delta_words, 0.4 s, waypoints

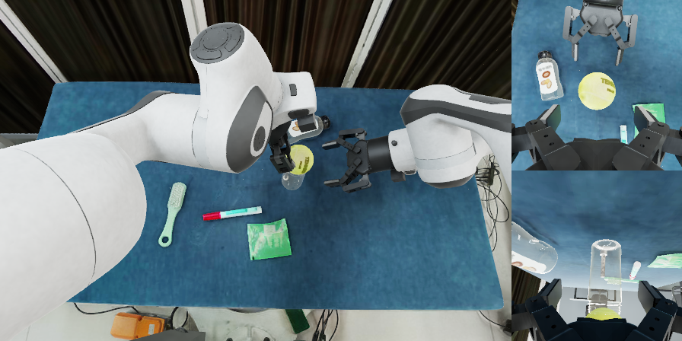R 176 782 317, -82 58 4, -1 4 -100, 85. L 68 643 304, 34 94 3, 8 1 -100, 85. Camera 873, 1 93 36, 100 -1 0

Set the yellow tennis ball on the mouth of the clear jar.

R left 4 down 2 near 9 tipnear 2 ccw 1 open 1 L right 1 down 4 away 2 tipaway 0 open 1
